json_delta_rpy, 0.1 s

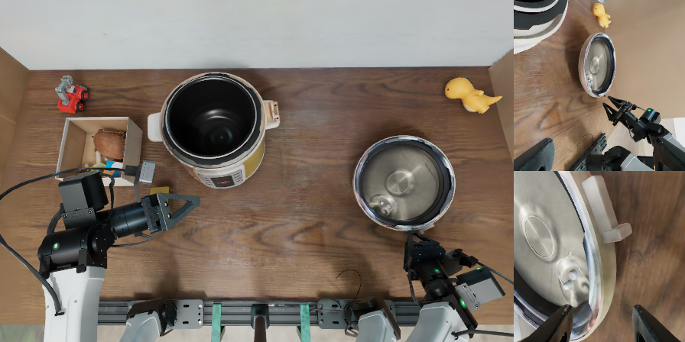R 188 -394 86, 73 -4 -68, -68 -8 -73, 38. L 255 137 293, 33 -89 -31, -17 -38 91, 61. Camera 156 0 858, 27 1 -96, 0 -100 -1

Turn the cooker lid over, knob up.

{"right": {"position": {"x": 4.6, "y": -0.6, "z": -3.8}, "rotation": {"roll": -0.4, "pitch": -0.2, "yaw": 0.1}}, "left": {"grip": 0.68}}
